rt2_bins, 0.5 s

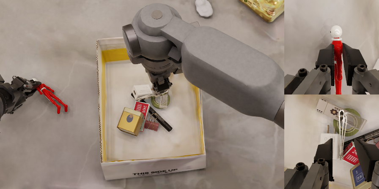R 545 -10 80, 7 -2 -100, -96 -29 -6, 29. L 582 283 33, 56 -35 -75, 53 -54 65, 13. Camera 113 42 1055, 39 -2 -92, -4 -100 0

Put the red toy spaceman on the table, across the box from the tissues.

0 129 126 116 128 128 125 183 128 129 129 126 128 128 169
